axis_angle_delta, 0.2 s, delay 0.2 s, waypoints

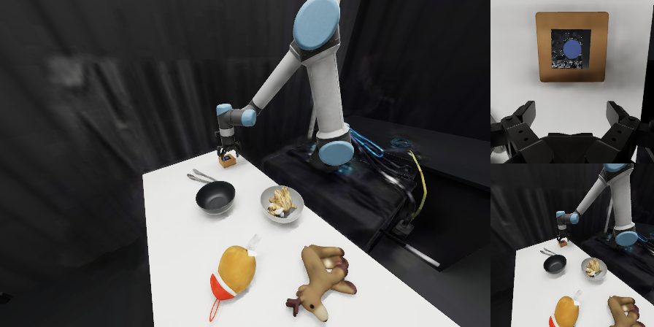R 415 -329 74, 0 1 -100, -100 1 0, 85. Camera 698 354 524, -40 -72 -56, -85 52 -6

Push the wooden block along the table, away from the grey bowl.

position: 0.2 0.0 1.8; rotation: -0.30 -0.27 0.92 0.9; gripper: 8.5
